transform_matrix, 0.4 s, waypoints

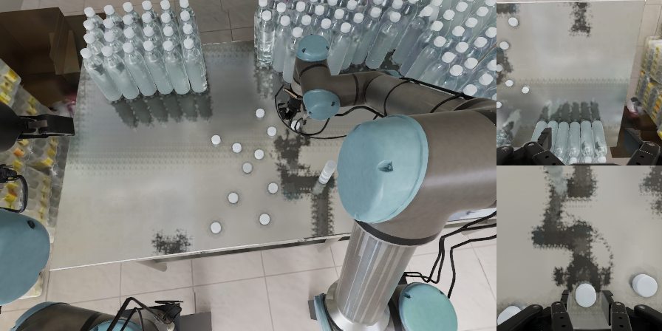R 581 -176 34, 0 0 -100, 0 100 0, 43. L 373 363 413, 47 0 -88, 1 100 0, 87. Camera 55 27 866, 42 -3 -91, -11 -99 -2
right matrix: -1.000 -0.002 0.001 0.581 -0.002 1.000 0.001 -0.176 -0.001 0.001 -1.000 0.034; gripper: 0.043
left matrix: -0.885 0.010 0.466 0.373 0.009 1.000 -0.003 0.363 -0.466 0.002 -0.885 0.413; gripper: 0.087

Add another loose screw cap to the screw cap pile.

right matrix: -1.000 -0.002 0.001 0.582 -0.002 1.000 0.000 -0.175 -0.001 0.000 -1.000 0.015; gripper: 0.042
